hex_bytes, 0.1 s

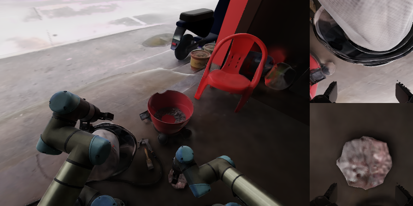R 137 890 262, -1 100 5, -36 4 -93, 87. L -274 572 435, 3 88 47, -100 1 3, 88. Camera 989, 1 72 70, 100 -1 0

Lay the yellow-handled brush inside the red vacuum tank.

7937EB8068337FA62B006800800800800800800000
